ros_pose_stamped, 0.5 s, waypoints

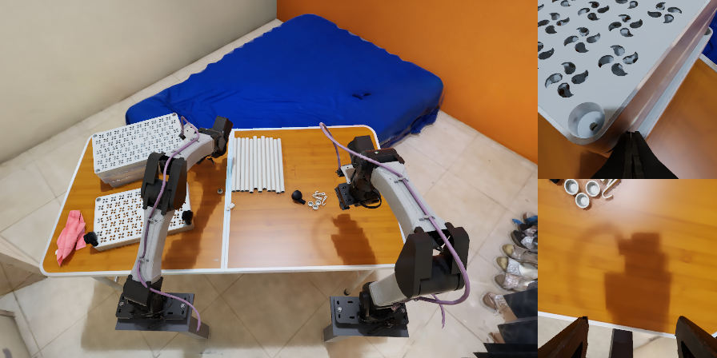R 275 -262 167, 9 2 -100, 25 -97 0, 54. L 543 284 74, 41 71 -58, 85 -52 -4, 0. Camera -137 -37 947, 53 2 -85, 2 -100 -1
right_pose: {position: {x: 0.2747, y: -0.2620, z: 0.1670}, orientation: {x: -0.991, y: -0.127, z: -0.047, w: 0.005}}
right_gripper: {position: 0.0542}
left_pose: {position: {x: 0.5429, y: 0.2839, z: 0.0741}, orientation: {x: -0.779, y: -0.427, z: -0.391, w: 0.240}}
left_gripper: {position: 0.0000}

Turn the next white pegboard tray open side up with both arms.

right_gripper: {position: 0.0537}
left_pose: {position: {x: 0.5258, y: 0.3123, z: 0.0994}, orientation: {x: -0.771, y: -0.436, z: -0.409, w: 0.220}}
